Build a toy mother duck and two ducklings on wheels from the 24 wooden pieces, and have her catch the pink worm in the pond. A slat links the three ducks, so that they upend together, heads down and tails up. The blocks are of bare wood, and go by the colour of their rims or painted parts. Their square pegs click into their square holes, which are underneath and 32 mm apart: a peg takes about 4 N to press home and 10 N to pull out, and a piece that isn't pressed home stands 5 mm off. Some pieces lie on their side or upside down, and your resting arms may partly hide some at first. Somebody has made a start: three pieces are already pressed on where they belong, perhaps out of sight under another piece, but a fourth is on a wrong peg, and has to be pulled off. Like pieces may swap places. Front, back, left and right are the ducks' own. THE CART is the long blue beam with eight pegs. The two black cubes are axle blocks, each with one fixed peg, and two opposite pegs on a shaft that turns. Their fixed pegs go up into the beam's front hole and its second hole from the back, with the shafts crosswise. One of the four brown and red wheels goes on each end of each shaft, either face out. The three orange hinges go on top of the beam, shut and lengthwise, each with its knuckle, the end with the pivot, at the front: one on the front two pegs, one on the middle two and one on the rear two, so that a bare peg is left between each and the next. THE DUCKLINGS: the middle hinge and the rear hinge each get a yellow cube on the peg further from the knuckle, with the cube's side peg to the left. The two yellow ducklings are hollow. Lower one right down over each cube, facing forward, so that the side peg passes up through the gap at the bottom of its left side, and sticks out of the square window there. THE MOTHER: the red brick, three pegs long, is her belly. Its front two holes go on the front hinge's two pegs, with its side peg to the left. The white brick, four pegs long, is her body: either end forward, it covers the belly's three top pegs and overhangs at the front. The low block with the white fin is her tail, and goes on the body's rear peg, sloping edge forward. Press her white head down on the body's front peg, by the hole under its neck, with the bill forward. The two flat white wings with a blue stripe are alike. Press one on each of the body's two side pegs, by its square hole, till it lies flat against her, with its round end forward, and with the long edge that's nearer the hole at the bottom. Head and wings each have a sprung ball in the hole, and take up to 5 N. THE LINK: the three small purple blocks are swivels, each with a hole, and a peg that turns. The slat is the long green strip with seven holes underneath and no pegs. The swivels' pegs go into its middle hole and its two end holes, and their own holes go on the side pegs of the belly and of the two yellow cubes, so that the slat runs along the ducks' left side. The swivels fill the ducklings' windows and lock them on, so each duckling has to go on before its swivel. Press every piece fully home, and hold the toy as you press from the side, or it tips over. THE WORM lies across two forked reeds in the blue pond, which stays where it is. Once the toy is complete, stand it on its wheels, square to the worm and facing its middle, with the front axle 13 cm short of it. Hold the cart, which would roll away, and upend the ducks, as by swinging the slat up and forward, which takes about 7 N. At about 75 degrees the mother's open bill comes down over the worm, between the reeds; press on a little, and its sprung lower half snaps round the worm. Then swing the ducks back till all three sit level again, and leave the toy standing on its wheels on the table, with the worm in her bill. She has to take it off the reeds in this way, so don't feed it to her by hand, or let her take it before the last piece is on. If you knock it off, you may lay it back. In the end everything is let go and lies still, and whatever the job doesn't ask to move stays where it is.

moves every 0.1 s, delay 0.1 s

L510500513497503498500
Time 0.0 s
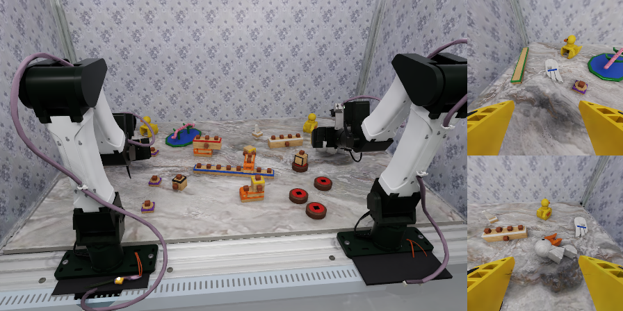C530 R578608463499540592600499501093 L411611449466541585594505535093

L519499525494505496500
L538494544489509493500
L552489555486512490500
L564487551481513489479
L570492539475513488479
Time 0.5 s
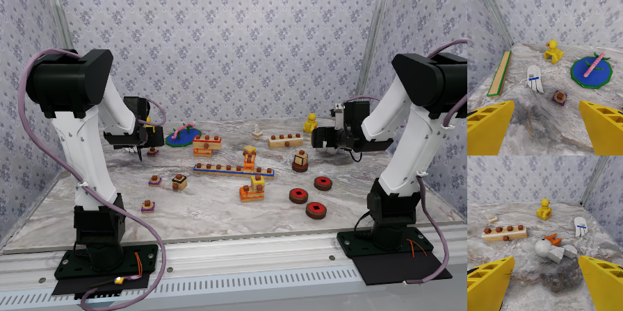C530 R578608463499540592600499501093 L421608461475547584596503527093

L575497520470512489464
L578500507467512490475
L579504489465511493487
L579506478463511494500
L577512463462510497500
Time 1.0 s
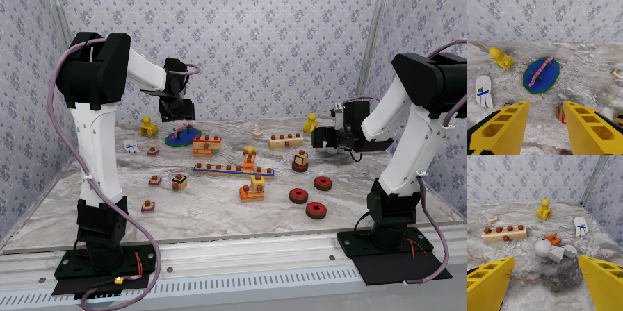C530 R578608463499540592600499501093 L456597478501570571600494505048

L575516454462509499500
L569524443461508502500
L565528437462507504500
L558531431463505507500
L553531427464504509500
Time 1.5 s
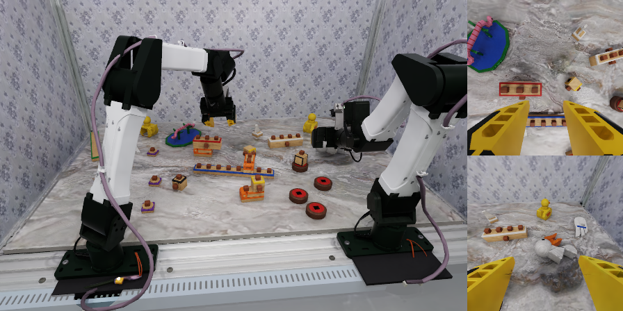C530 R578608463499540592600499501093 L491600465512591539599490491048

L543528428467503510500
L533524431470502511500
L516523444477500511500
L504524457482499510500
L495517472487498508500
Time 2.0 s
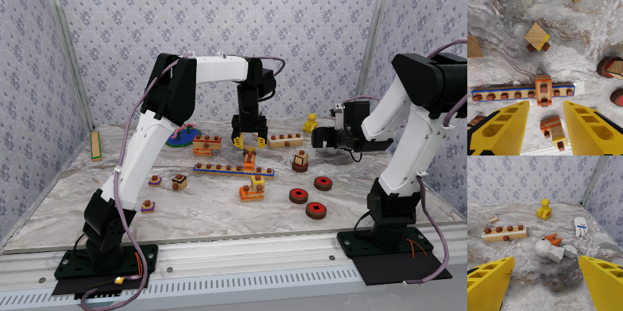C530 R578608463499540592600499501093 L511609446508599511599494484048

L492512483491498506500
L490509488493498505500
L491508490494498505500
L491508490494498505500
L491508490494498505500
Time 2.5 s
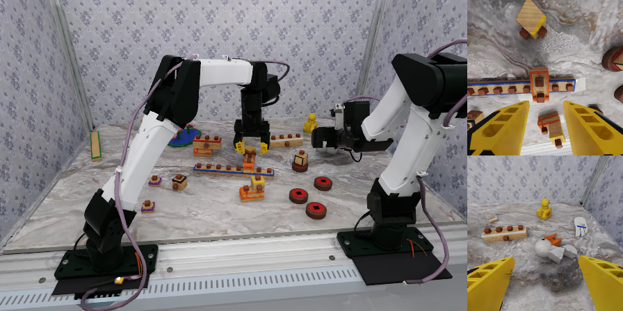C530 R578608463499540592600499501093 L512611441505600505599496485048

L491507491494499505500
L493506493495499504500
L496503496497500502500
L499498499
L501496501
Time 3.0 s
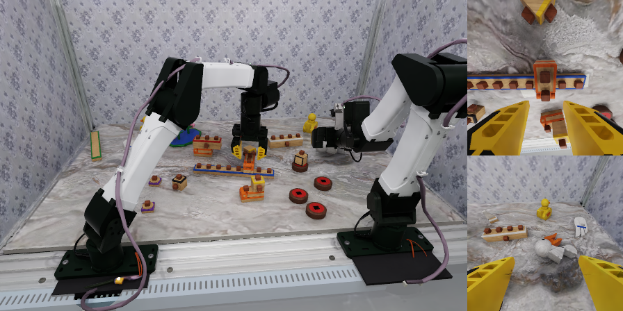C530 R578608463499540592600499501093 L510614438500600499599500486048

L501496502
L501496503
L501496503
L501496503
L501497502
L500497502
L500498501
